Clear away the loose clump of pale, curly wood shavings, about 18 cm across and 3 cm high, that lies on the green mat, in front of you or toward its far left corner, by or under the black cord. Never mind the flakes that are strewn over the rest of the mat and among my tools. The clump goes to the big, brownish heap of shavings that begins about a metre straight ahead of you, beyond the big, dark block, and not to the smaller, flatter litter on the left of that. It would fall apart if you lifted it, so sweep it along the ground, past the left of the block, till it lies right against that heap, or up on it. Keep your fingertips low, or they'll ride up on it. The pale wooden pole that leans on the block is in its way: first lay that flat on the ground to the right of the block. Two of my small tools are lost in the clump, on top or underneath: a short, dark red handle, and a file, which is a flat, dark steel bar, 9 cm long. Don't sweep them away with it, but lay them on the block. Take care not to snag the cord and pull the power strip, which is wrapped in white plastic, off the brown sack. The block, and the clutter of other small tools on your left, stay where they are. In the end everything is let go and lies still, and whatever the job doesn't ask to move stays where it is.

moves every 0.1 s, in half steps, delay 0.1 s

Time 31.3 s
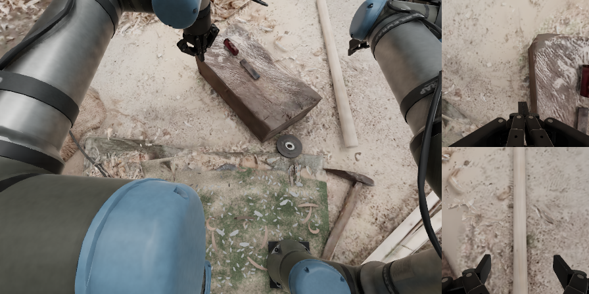C574 R620640377500597525600500499088 L482628360500600500582500557000

L391512400
L389514401
L391514400
L392514402
L391514400
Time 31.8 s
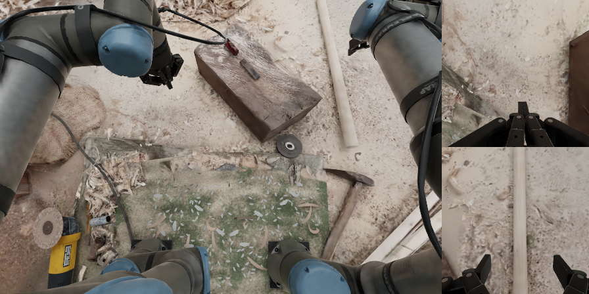C574 R620640377500597525600500499088 L458632337500600499582500557000

L392514402
L391514400
L392514402
L391514400
L391514400
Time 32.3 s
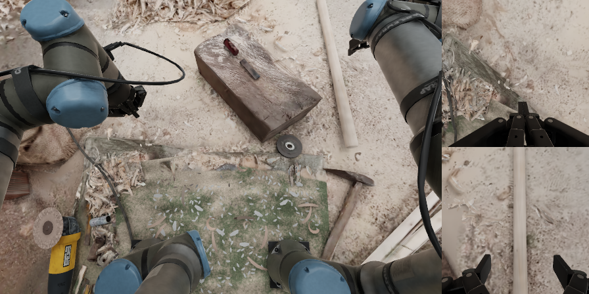C574 R620640377500597525600500499088 L433635315500600500582500557000

L391514400
L391516400
L393518399500502500500
L394522401
L396534402498510496500
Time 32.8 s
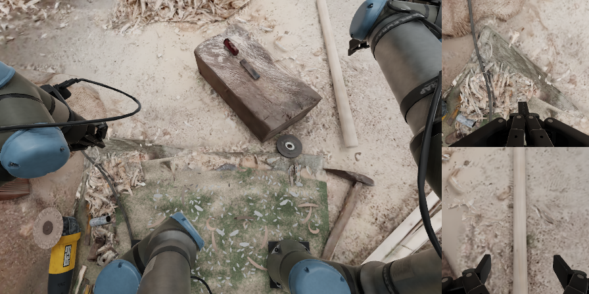C574 R620640377500597525600500499088 L409639292500600500583500556000

L397546404497514493500
L403564408495522489500
L410576413494526487500
L421592422491534484500
L428602427490538483500
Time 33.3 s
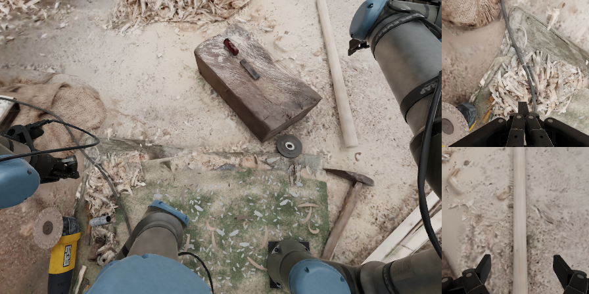C574 R620640377500597525600500499088 L387652271507600496590496544000

L443594442490536483500
L456578452493530485500
L476542476496516491500
L491518489498506496500
hold
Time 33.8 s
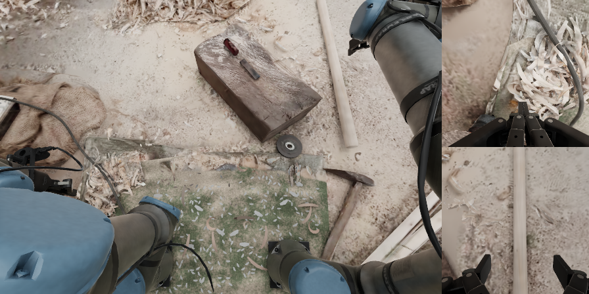C574 R620640377500597525600500499088 L377668261515598488596488523000

hold
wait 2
L497524497
L494550496
L492566497
L495560498
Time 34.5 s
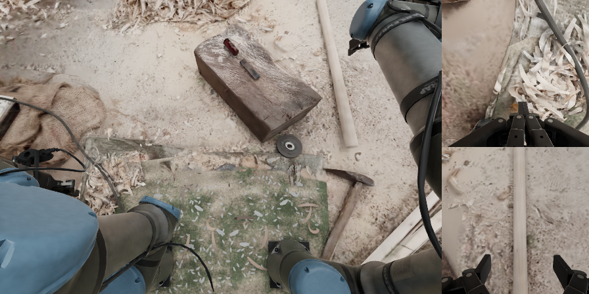C574 R620640377500597525600500499088 L376673260515598488596488523000

L497552499
L499548498
L515526504
L534508511
L555492519
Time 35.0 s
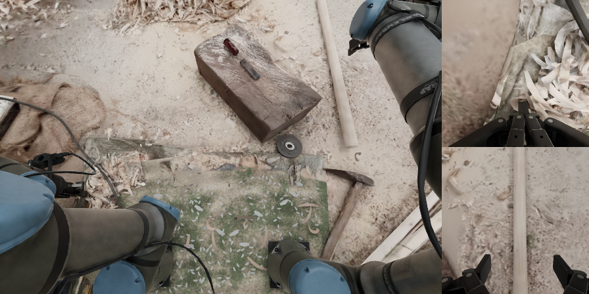C574 R620640377500597525600500499088 L377683261515598488596488523000

L564492524
L568490524
L568492524498500501500
L557492520
L549494517
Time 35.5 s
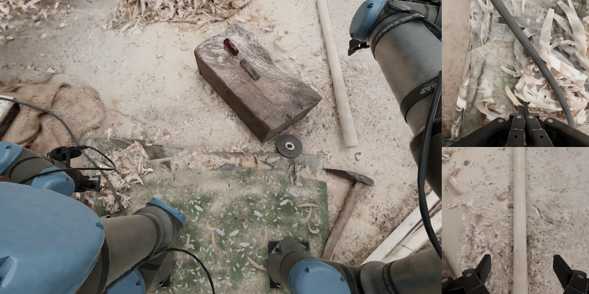C574 R620640377500597525600500499088 L391681265515598487597488523000

L519466507
L497440499
L480410520501510502500
L487404543501518502500
L484436591503540503500
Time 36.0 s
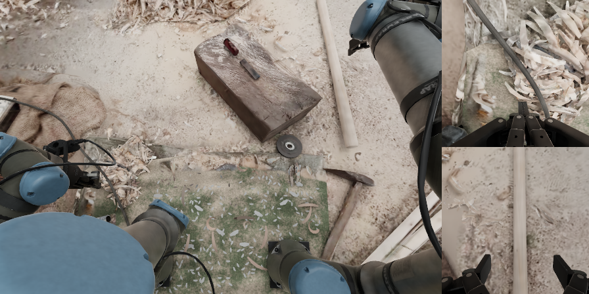C574 R620640377500597525600500499088 L393670268514598486597489521000

L480476615506554504500
L481508612506556504500
L483506589504546505500
L490504546503524501500
L497502521501510502500
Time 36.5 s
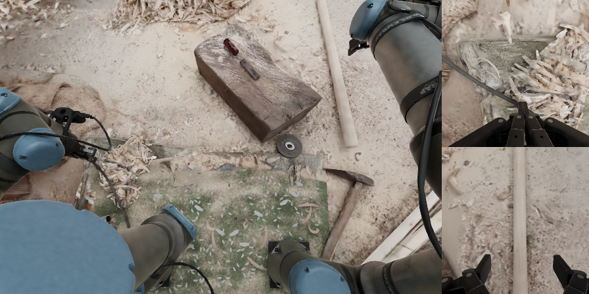C574 R620640377500597525600500499088 L390665289507599486598491485000

hold
hold
hold
hold
L480516514502500499500
L459532525
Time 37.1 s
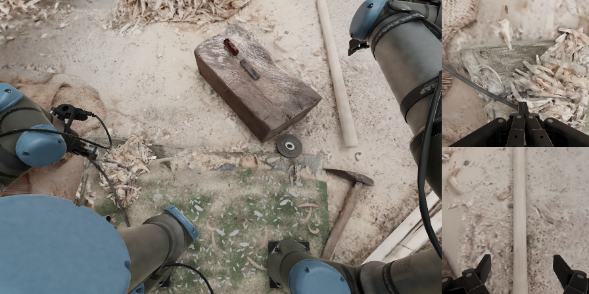C574 R620640377500597525600500499088 L389665291506599486598492483000

L459556525
L476566515
L495566502
L498558501
L514532498500502500500
